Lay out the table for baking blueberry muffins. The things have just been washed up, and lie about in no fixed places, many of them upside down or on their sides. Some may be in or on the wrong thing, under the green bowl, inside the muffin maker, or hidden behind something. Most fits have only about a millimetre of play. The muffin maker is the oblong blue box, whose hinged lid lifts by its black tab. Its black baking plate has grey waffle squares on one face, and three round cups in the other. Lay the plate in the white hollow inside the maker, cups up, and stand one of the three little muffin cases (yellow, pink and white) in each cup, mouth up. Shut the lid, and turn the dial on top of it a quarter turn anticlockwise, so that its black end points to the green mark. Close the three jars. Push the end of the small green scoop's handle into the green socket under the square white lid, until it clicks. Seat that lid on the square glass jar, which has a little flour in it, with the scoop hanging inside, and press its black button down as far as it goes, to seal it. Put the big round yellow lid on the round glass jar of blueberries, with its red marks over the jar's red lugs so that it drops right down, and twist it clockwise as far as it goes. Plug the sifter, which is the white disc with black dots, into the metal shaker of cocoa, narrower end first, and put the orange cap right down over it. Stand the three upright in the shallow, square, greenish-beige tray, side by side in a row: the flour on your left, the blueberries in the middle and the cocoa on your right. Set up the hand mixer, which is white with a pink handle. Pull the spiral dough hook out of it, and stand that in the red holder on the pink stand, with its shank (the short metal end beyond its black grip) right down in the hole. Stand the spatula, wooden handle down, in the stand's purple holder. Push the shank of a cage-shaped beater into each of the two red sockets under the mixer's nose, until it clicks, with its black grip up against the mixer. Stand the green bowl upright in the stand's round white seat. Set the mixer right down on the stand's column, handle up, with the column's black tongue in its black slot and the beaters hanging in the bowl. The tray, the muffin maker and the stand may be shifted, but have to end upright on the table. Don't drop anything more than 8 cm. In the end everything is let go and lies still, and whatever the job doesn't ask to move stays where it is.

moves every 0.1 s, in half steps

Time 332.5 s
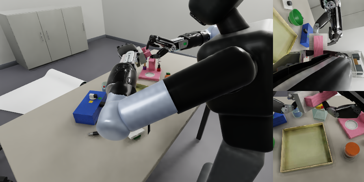C534 R514565437424528441462408505021e608558481 L497568426513558580461429558028e489564324

hold
L497496492
L497490485
L495480472
L494474460
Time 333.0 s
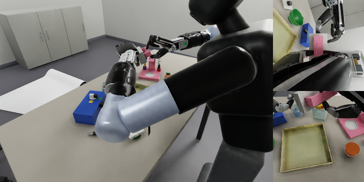C534 R514565437424528441462408505021e608558481 L496565422513558580461429558028e490561319

L485492444490500507500
L477512433482500513500
L464540422470502519508
L455564414460504526508
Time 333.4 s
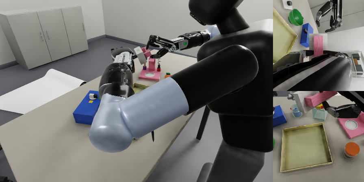C534 R514565437424528441462408505021e608558481 L490569407507572570470435570032e491552308

L452574409457502529505
L451576407455502527500
L451576407455502527500
L451576407457502529500
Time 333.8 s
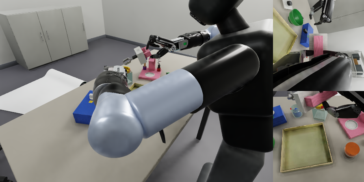C534 R514565437424528441462408505021e608558481 L480585388490589544484455588033e494542299

L451576407457502529500
L449578406455502527500
L451576407455502527500
L452576409455502527500
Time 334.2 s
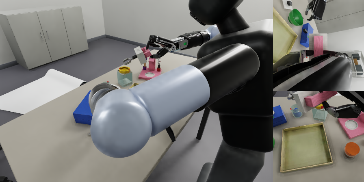C534 R514565437424528441462408505021e608558481 L469601369471595514493483598033e496538296

L459568426466502522500
L465564444474502516500
L479546471486502508500
L490528490
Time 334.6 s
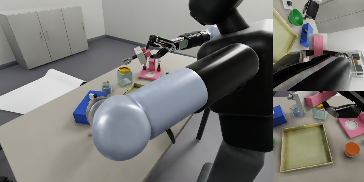C534 R514565437424528441462408505021e608558481 L463612360461592500495498600033e496540297

L495512496
L498504497
Le504508495
Le504508495
